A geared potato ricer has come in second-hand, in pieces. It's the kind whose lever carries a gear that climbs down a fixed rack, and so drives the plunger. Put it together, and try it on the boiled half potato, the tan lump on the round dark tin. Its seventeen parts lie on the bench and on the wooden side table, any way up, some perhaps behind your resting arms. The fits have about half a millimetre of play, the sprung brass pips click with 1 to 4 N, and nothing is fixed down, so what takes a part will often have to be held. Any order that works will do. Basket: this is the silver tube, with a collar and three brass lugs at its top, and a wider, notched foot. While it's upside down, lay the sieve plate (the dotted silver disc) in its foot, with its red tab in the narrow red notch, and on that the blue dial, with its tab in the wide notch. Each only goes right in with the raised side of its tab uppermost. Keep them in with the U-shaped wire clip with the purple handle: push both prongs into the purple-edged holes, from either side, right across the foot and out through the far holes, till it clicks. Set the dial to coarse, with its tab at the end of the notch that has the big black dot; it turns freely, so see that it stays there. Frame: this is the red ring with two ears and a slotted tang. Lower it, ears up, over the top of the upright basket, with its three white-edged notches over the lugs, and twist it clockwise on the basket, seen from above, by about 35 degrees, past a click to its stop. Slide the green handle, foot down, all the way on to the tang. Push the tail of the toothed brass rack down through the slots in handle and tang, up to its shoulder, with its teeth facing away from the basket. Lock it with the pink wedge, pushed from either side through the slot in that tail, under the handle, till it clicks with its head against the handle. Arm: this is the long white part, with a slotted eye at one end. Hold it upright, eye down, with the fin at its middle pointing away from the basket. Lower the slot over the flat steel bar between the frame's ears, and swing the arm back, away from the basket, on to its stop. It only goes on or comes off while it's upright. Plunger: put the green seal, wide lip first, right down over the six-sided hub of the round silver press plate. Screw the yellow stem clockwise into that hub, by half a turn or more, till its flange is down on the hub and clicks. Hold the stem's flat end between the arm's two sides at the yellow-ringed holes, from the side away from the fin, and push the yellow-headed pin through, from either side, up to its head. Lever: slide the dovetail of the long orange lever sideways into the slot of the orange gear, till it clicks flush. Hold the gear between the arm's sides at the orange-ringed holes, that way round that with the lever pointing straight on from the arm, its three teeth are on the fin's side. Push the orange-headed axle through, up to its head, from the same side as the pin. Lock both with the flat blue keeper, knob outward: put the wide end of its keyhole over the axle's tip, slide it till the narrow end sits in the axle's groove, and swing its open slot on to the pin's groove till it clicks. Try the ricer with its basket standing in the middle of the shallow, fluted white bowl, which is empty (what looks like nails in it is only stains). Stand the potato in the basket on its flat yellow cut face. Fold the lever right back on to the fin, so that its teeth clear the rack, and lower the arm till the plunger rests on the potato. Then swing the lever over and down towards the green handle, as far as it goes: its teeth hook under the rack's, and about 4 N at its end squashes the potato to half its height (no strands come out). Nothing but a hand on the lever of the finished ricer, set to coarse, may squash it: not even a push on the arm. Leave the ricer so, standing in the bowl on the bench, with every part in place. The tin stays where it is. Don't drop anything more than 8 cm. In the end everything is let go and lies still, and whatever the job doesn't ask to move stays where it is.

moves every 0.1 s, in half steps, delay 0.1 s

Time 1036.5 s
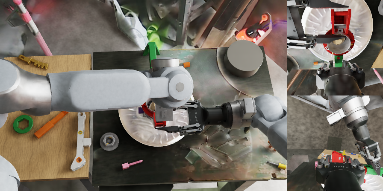C564 R507717335400498493494489599048e615675269 L507727371495586551400498493038e429631311

R548506500 L492444481498492496500
R563506503 L476436485495484495500
R545506503e508510481 L482456498498490496500e488454499
R516506502e500514484 L469474510496488496500e485454496
